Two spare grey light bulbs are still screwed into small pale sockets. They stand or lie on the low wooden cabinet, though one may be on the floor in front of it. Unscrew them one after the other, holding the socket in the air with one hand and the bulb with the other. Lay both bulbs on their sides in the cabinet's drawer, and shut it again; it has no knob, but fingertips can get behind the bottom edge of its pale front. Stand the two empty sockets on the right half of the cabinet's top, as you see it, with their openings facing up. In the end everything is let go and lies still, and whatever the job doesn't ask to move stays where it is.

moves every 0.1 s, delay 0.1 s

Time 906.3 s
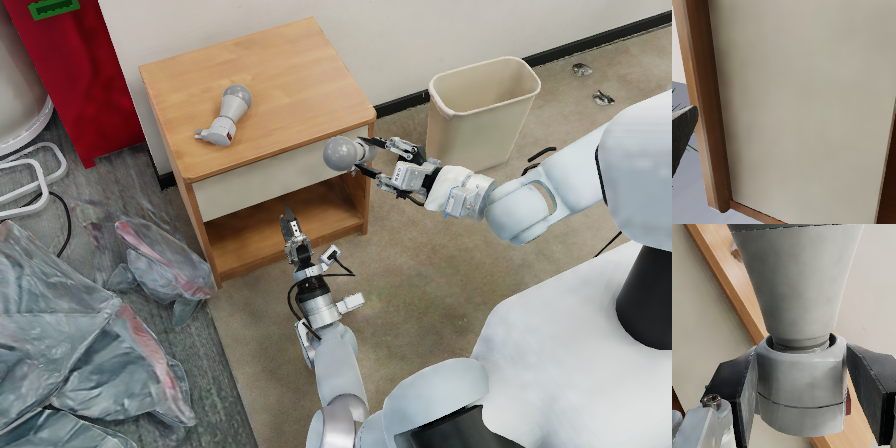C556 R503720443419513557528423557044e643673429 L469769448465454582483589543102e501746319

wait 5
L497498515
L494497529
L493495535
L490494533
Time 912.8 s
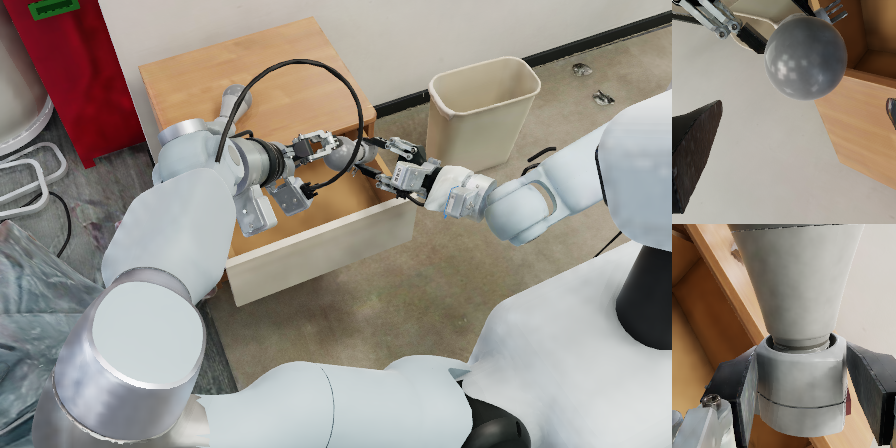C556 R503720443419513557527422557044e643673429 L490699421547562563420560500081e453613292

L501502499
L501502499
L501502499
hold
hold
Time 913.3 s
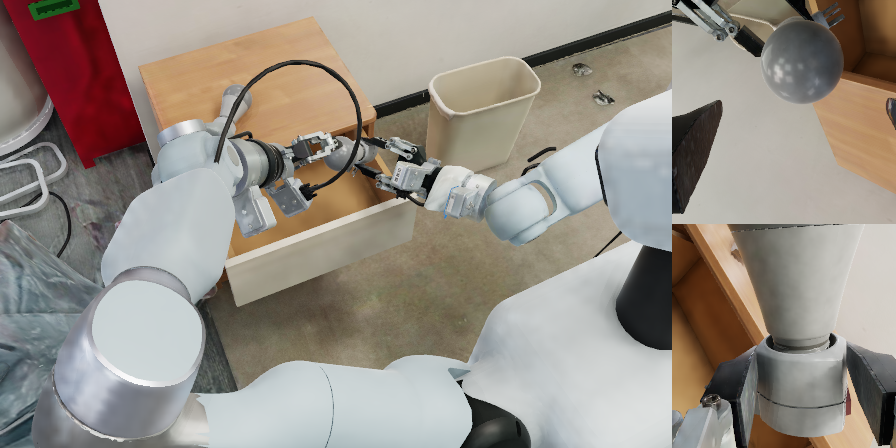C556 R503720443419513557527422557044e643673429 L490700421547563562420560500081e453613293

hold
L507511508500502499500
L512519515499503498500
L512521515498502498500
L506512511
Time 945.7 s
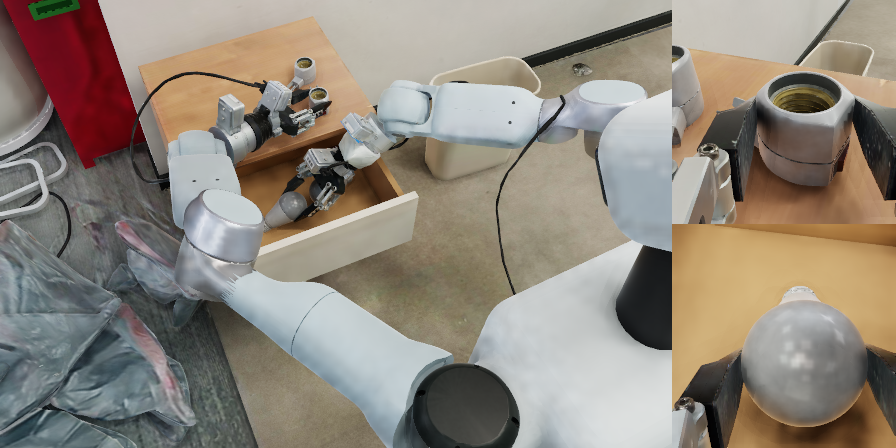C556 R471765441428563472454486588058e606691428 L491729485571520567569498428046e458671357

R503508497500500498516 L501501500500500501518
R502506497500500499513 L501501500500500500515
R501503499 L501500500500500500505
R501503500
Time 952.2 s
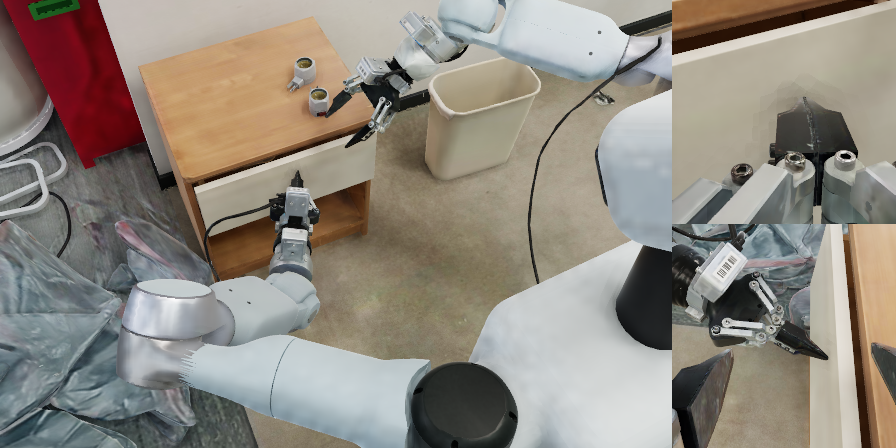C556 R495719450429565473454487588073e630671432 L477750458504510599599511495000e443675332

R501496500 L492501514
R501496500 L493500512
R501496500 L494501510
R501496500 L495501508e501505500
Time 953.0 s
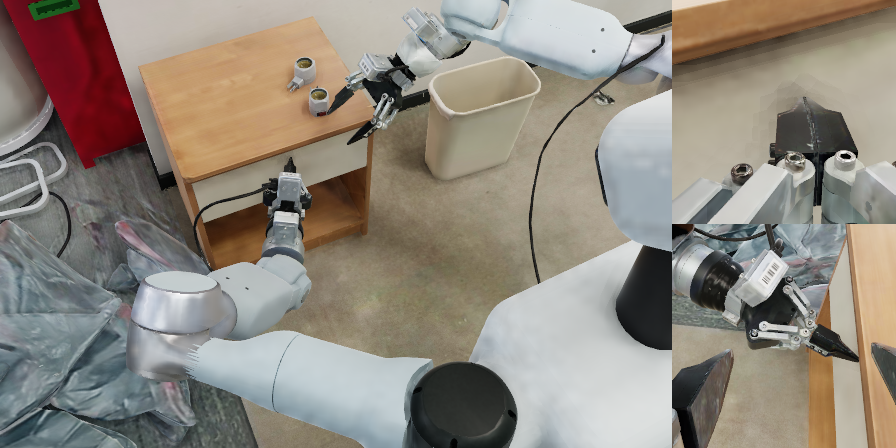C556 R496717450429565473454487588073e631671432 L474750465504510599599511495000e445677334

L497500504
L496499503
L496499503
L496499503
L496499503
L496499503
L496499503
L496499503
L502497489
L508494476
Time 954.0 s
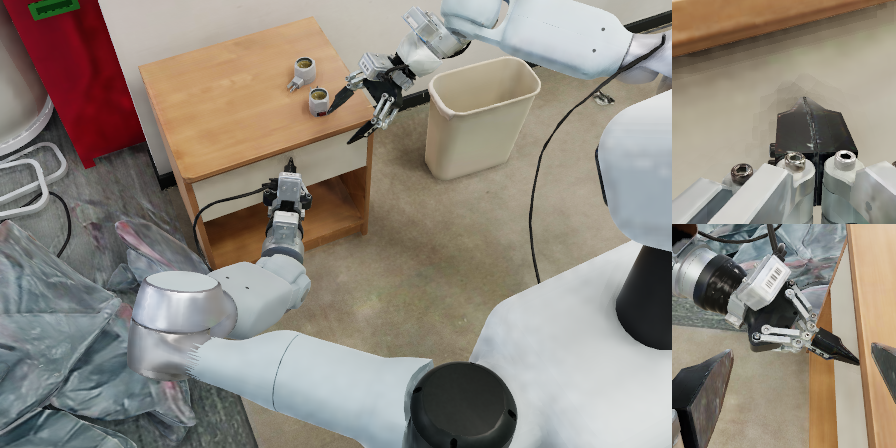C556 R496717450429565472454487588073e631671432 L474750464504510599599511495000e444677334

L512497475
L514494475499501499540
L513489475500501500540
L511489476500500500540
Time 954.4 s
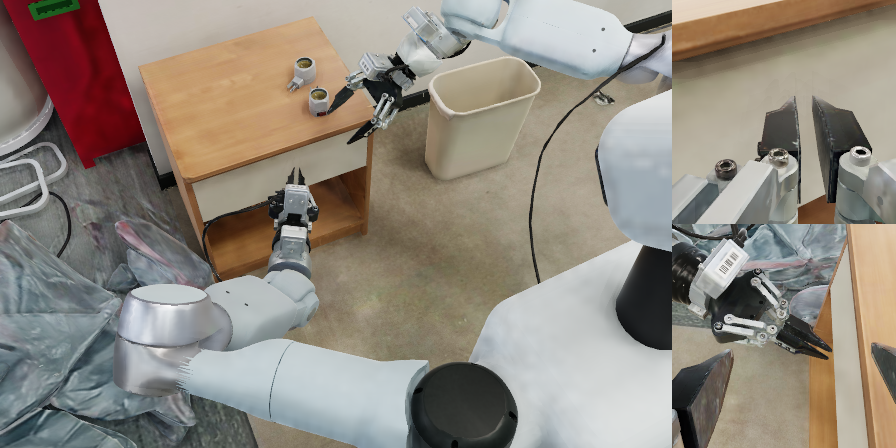C556 R496717450429565472454487588073e631671432 L478747453504509600599512495029e442674327

L510494483499500499532
L509484483499500499519
L510471479500500500509
L508479486
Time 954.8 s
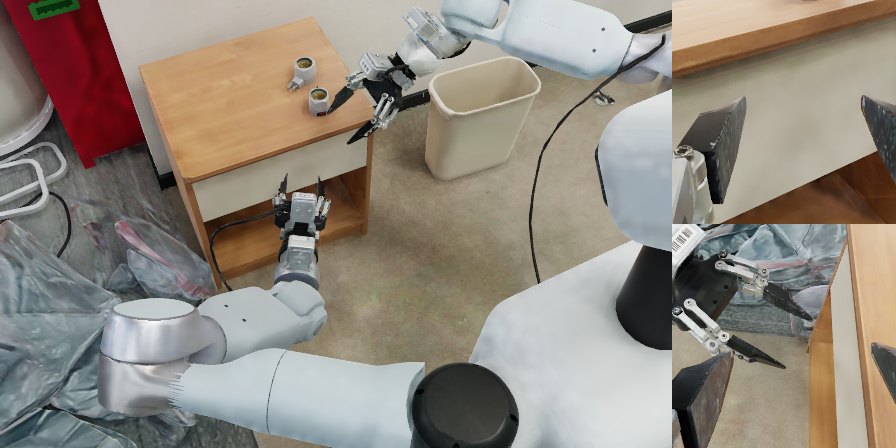C556 R496717450429565472454487588073e631671432 L481740445503510599599512496060e440671321

L505494496
hold
hold
hold
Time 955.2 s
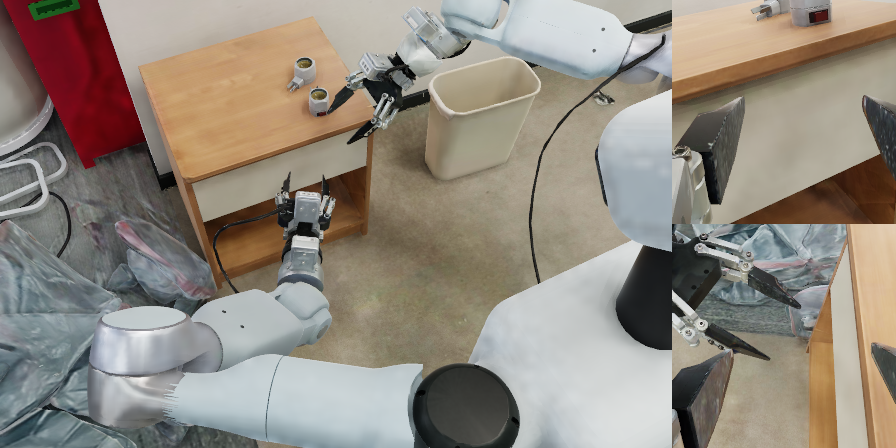C556 R496717450429565472454487588073e631671432 L482738444504509599599511495060e439669318

hold
hold
hold
hold
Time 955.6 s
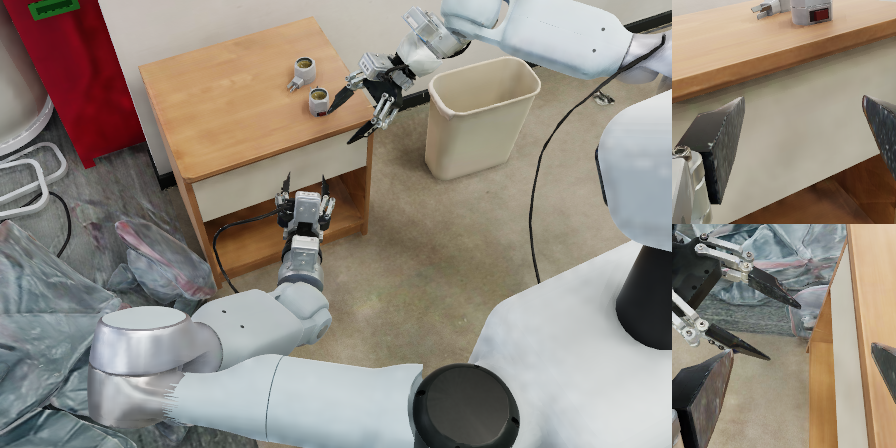C556 R496717450429565472454487588073e631671432 L482738444503510599599511495060e439669318

hold
hold
hold
hold
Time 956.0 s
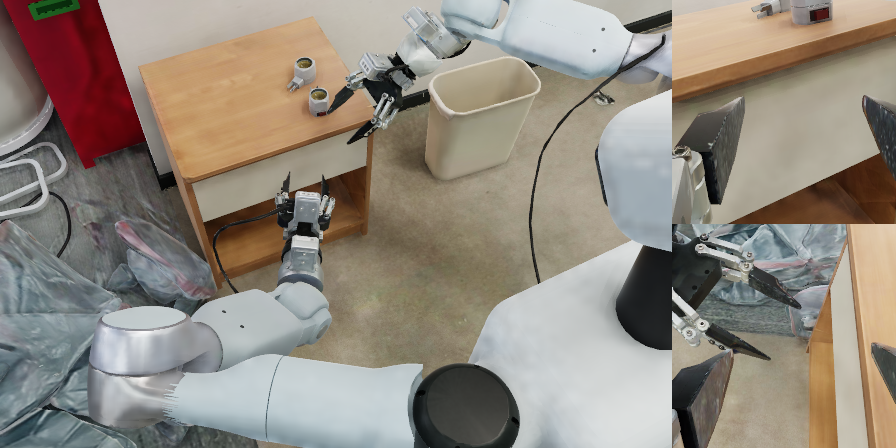C556 R496717450429565472454487588073e631671432 L482738444504510599599511495060e439669318

hold
hold
hold
hold
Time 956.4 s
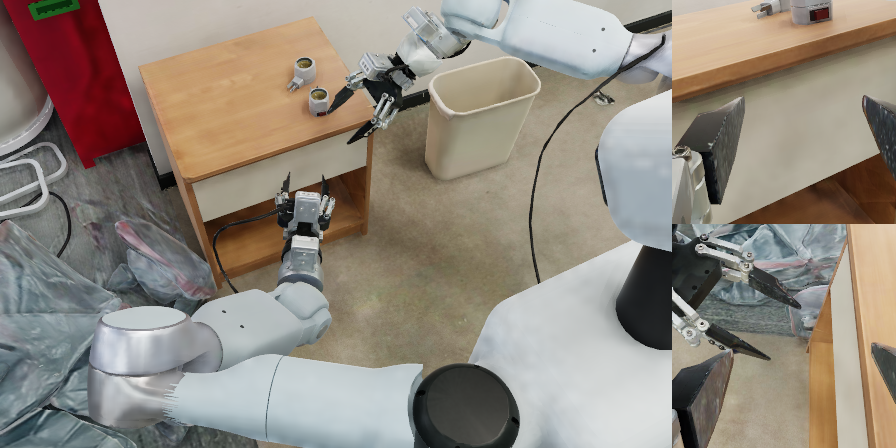C556 R496717450429565472454487588073e631671432 L482738444504510599599511495060e439669318

done
